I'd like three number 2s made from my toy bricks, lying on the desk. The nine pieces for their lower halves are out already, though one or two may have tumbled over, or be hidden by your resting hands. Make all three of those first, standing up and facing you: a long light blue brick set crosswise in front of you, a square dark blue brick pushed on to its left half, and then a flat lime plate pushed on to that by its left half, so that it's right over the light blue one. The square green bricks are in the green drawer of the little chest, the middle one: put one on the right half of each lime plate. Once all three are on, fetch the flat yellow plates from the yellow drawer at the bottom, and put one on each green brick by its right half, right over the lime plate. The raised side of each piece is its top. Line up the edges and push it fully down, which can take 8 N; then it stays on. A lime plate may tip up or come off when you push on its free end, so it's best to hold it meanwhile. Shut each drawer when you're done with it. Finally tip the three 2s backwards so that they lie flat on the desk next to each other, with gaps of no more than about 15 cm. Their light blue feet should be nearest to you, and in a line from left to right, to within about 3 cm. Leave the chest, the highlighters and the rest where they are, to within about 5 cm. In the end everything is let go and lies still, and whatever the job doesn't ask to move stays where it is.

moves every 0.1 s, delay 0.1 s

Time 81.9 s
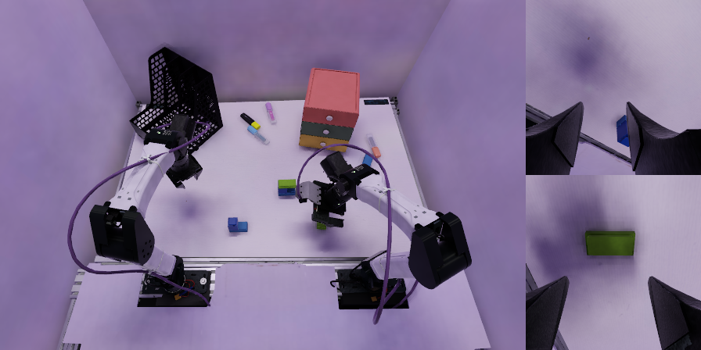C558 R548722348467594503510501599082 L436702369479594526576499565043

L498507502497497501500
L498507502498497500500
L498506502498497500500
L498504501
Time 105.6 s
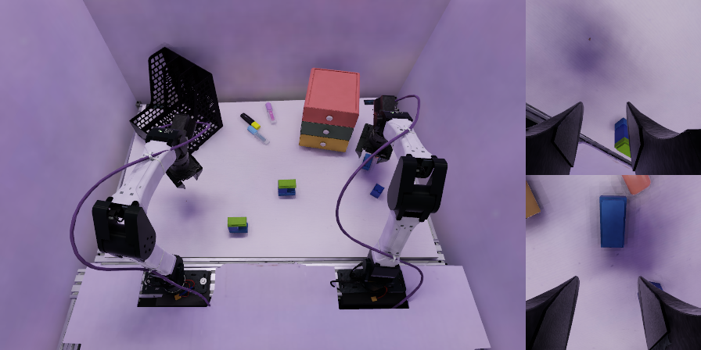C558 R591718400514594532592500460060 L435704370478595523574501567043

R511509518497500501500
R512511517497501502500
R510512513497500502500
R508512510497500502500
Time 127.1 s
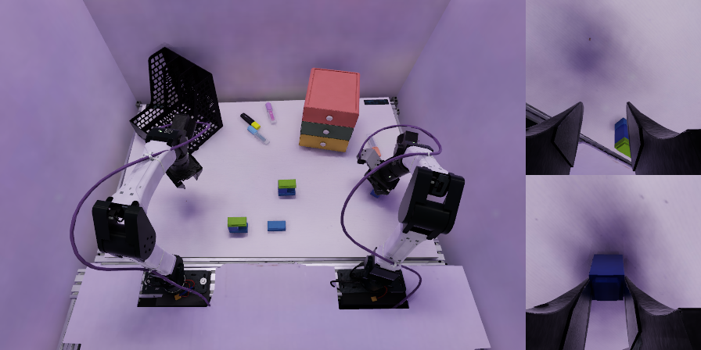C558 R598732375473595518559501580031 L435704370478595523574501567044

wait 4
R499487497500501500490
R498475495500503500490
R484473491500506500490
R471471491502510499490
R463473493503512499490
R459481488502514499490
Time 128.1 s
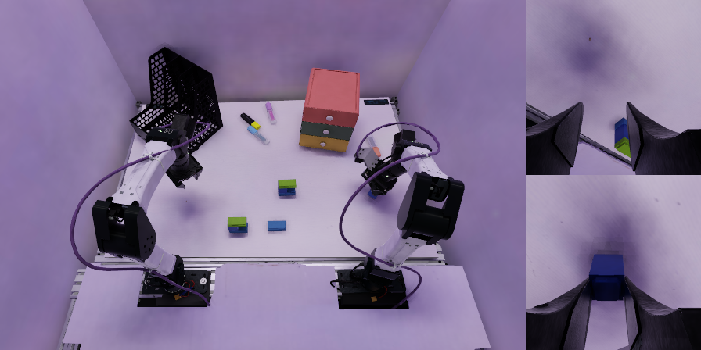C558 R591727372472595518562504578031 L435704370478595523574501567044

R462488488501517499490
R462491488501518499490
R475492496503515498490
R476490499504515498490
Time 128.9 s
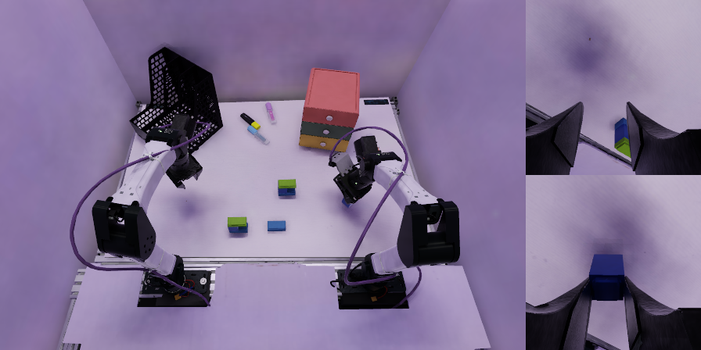C558 R566724362477595519575505565031 L435704370478595523574501567044

R473491500505517499490
R465490497505518499490
R472491500506514499490
R473490501506516500490
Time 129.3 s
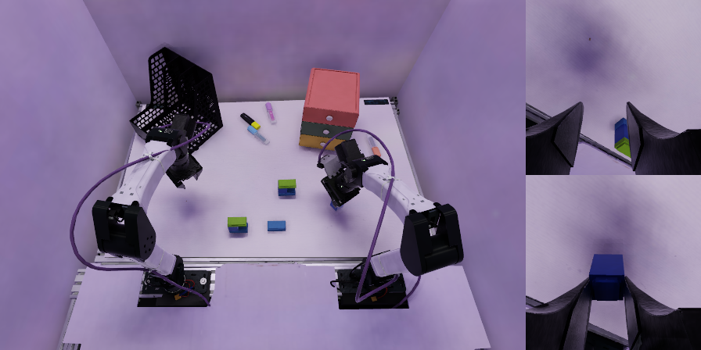C558 R556723358479596520581505558031 L435704370478595523574501567044

R472490502506518500490
R464490499506518499490
R470489502507514500490
R470488505507516500490
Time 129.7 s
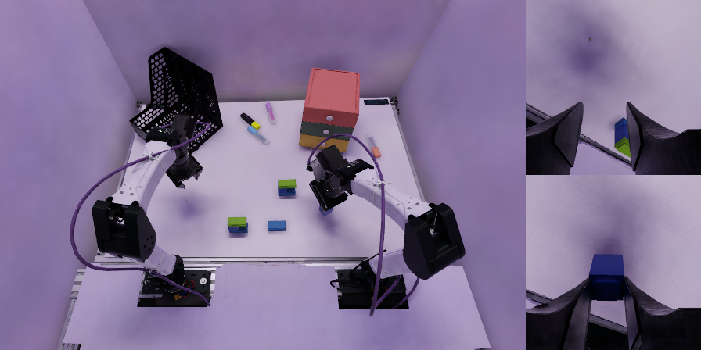C558 R546722353482596521587505550031 L435704370478595523574501567044

R468486508508518501490
R459485507508519501490
R466487507507515501490
R468487507506516501490
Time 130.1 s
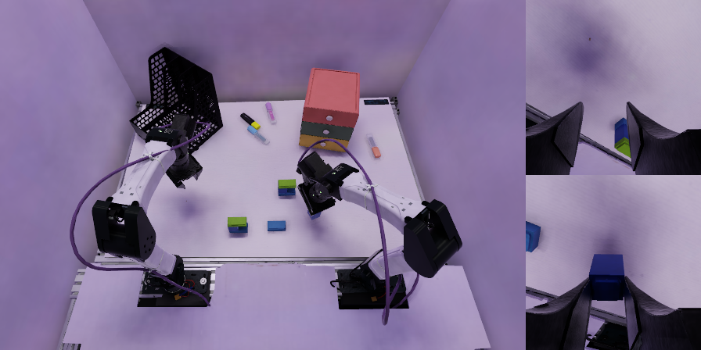C558 R536721350485596525591504541031 L435704370478595523574501567044

R467488505506517500490
R460486503506518500490
R466487504506514500490
R468488504506516501490
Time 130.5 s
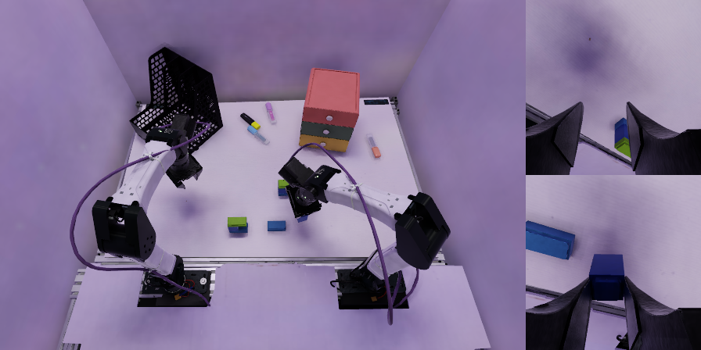C558 R525720347488596526595503531031 L435704370478595523574501567044

R468488504506517500490
R463487503506517500490
R459488501506516500490
R464490501506516501490
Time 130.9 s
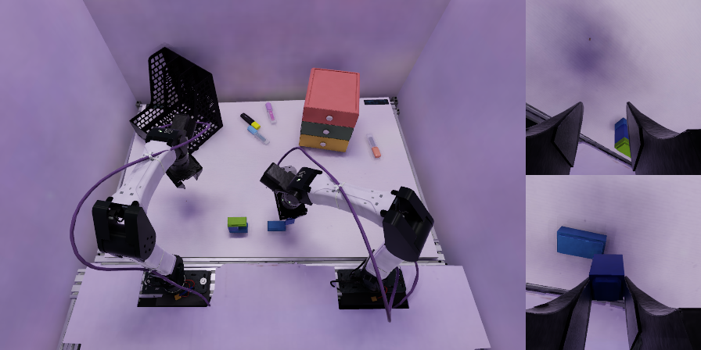C558 R514719344491596527598503521031 L435704370478595523574501567044

R471491503506515500490
R481491506506512500490
R485495508506511500490
R488499510507509500490
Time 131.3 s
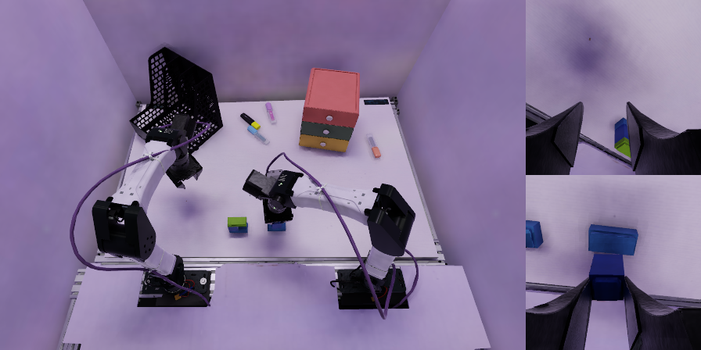C558 R506719341494596528599503511031 L435704370478595523574501567044

R488502510507508500490
R488502510507507500490
R488498511507505501490
R490497513507504502490
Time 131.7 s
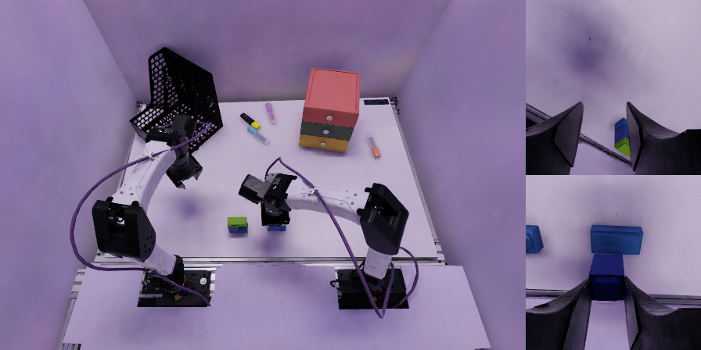C558 R504722340498596528600501505031 L435704370478595523574501567044

R491497515507503503490
R491499515507502503490
R492502514507502502490
R494502513507502501490
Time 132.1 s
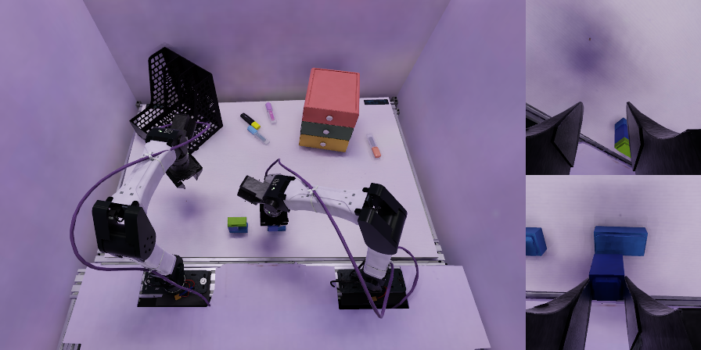C558 R503722340497596528600502504031 L435704370478595523574501567044

R496502512506502500490
R498502511506502500490
R499501511506502499490
R499501511506501499490
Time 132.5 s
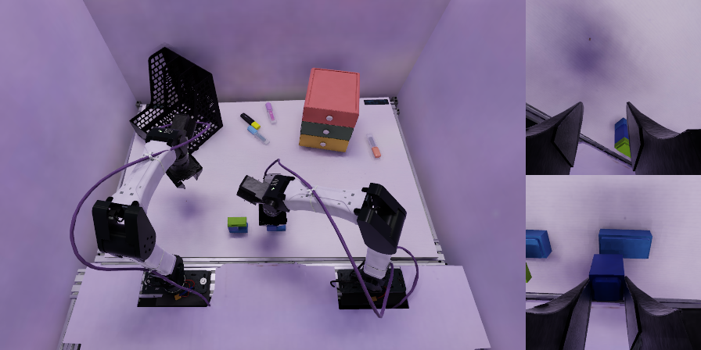C558 R502723341496596529600503503031 L435704370478595523574501567044

R499500511506501499490
R499500509505501499490
R499500507503501500490
R499499504
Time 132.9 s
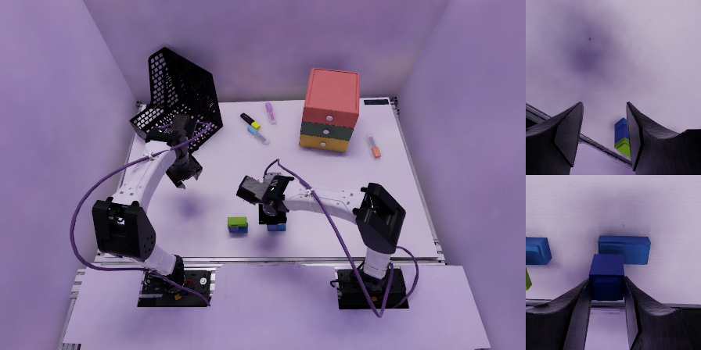C558 R502723343497595533600502503031 L435704370478595523574501567044

R499499502
hold
hold
hold
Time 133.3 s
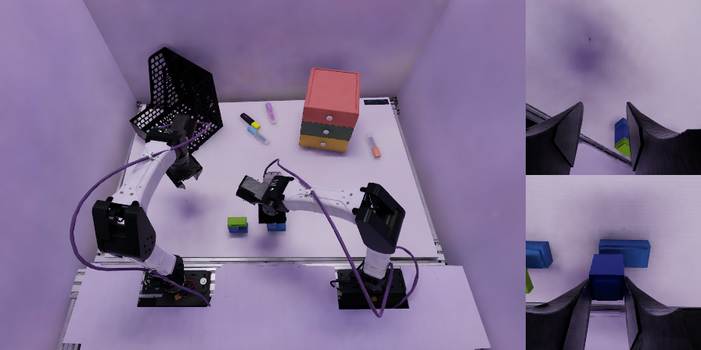C558 R502723343497594534600502502031 L435704370478595523574501567044

R500501501
R501504503500501500490
R501504502
R502506502500502500490
R504508502
R505507502
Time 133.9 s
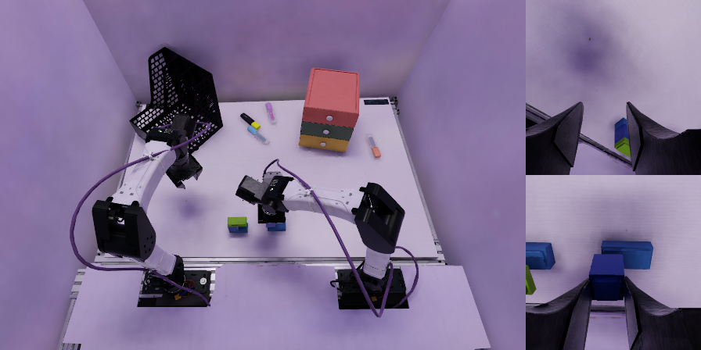C558 R501724344496594534600503502031 L435704370478595523574501567044

R505506501
R504504502
R504504502
R505504501
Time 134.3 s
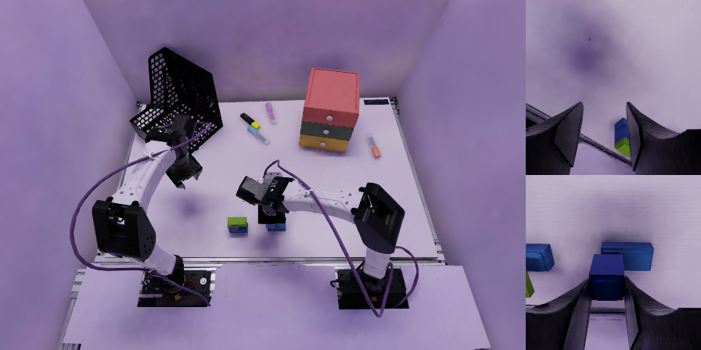C558 R501724344496594534600503502031 L435704370478595523574501567044

R505504501
R505503501
R503501502
hold
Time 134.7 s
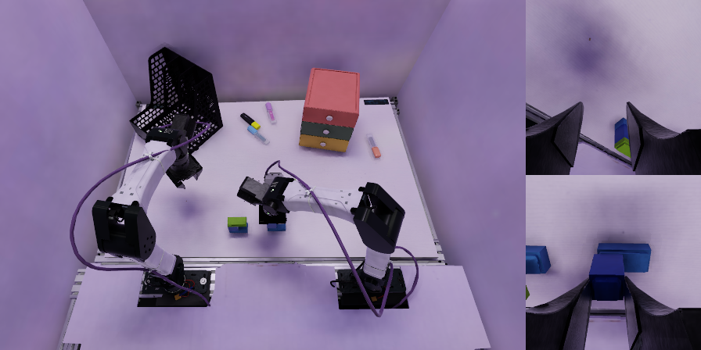C558 R502725344497594534600503501031 L435704370478595523574501567044

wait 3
R500502499
R500504499499500499490
R500505499
R500506499499500498490
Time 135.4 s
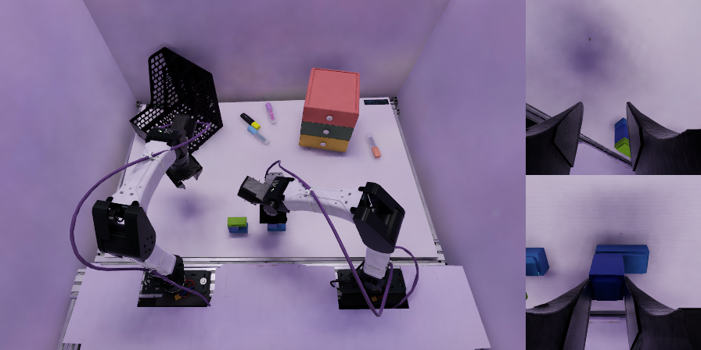C558 R503726344498594534600502500031 L435704370478595523574501567044

R500505499
R500505499499500498490
R500503499
R500502499
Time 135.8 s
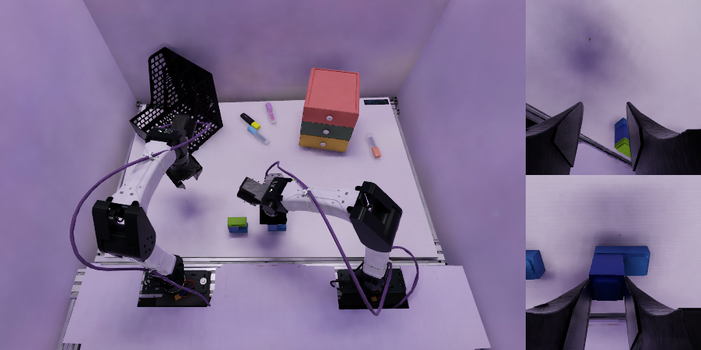C558 R503727344499594533600500500031 L435704370478595523574501567044

R500502499
R500502499
R503507497498500497490
R506512494496500495490
R511518490494499493490
R515523487492499491490
R516522486492499491490
R515522487492499491490
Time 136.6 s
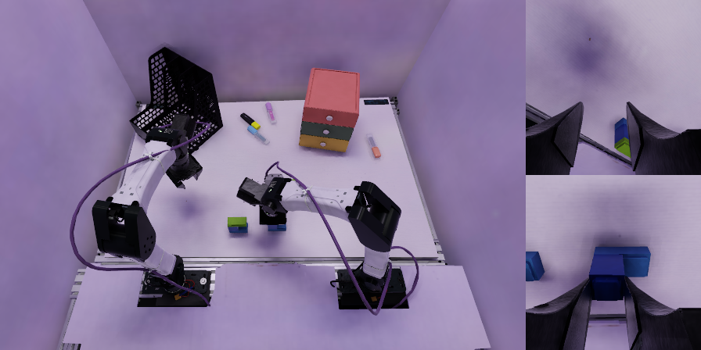C558 R503728344500594533600500500031 L435704370478595523574501567044

R515522487492499491490
R515522487492499491490
R515522487492499491490
R507510493496499496490
R499498500500499500490
R499498499
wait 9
R500499499499499500514 L495506509500501500539
R500499499499499500514 L490512519500503500539
R500499499499499500513 L485519530500505500529
R499497499 L483524539501507500500
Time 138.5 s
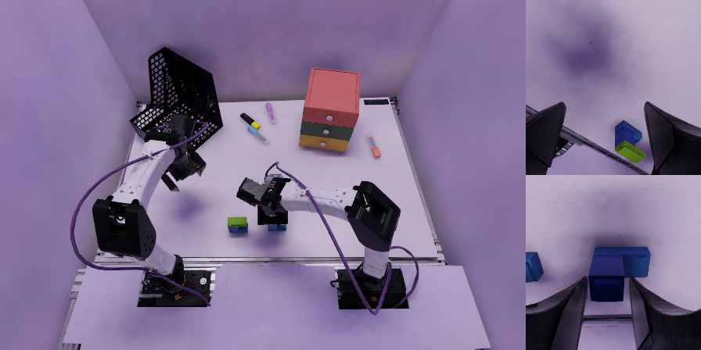C558 R503728344501595533600499500042 L433705372477595523574502567081

R499496499 L488521537502508499500
R499491499 L489518541503509499500
R499486500 L489516544504510498500
R498486500 L493510537505508498500
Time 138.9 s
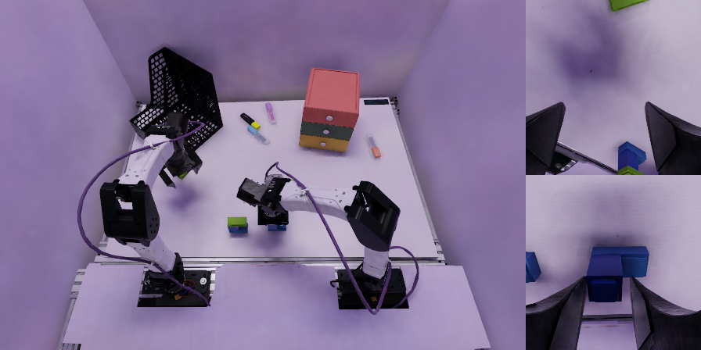C558 R504728344502595532600498500043 L427713380477595521577504564082

R496481501 L493510534505508498500
R496477501 L494508531504508498500
R496472501 L494508532504507498500
R496469501 L493509531503506498500
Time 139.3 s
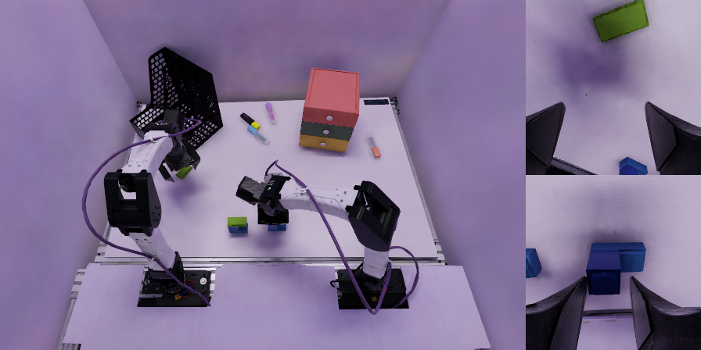C558 R504726344502595532600497500043 L424717387479595523580503560082

R499464501 L497506522503505498500
R502459502 L501500516504504498500
R511459511 L503496513504504498500
R521460520 L503496511504503498500
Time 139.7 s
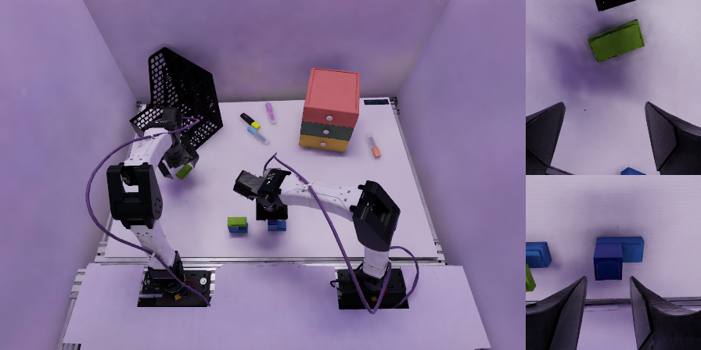C558 R503719345503595532600497500043 L422720391479595524581503558082

R523467520 L503496510503503498500
R524470521501498503500 L503496510503502498500
R519472519501496503500 L502496509503502499500
R515475516501496504500 L501499506
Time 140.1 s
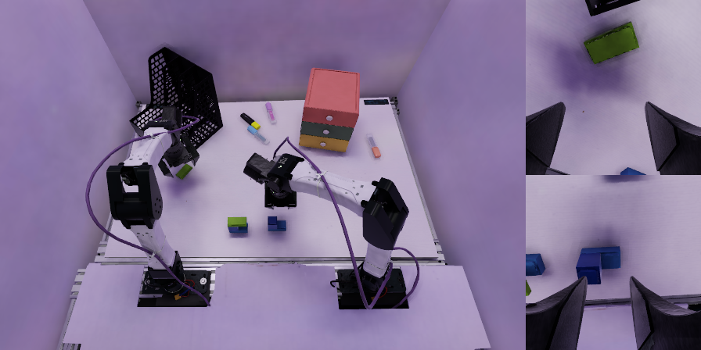C558 R511713352505595532600496497043 L423719393481595526582501557082

R513475516501496504500 L500502502
R510477513501496505500 L500502500
R507477511501496505500 L500502499
R506478510502497505500 L500502499
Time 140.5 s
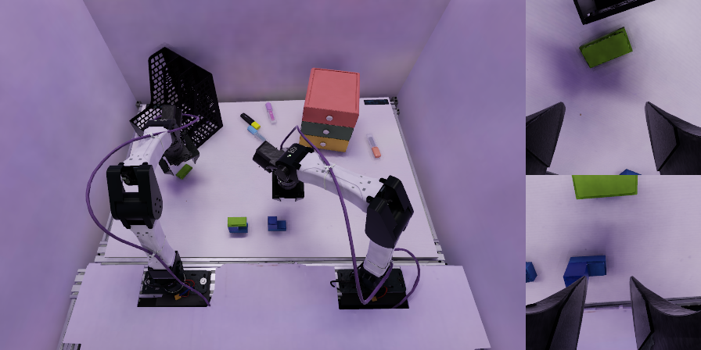C558 R516710358506595531600495497043 L423719394482594528583500556082

R502480506502497505500
R501481504502497505500
R500481504502497506500
R501480506502497506500
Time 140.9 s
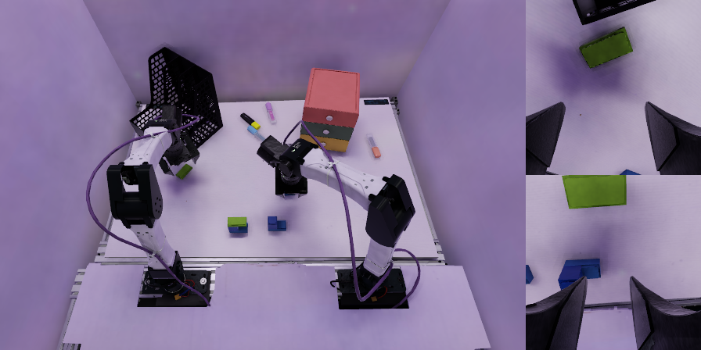C558 R518709360506595530600494498043 L423719394482594527583500556082

R502479507503498506500
R502479507503498506500
R500480504503498506500
R498482502503498506500
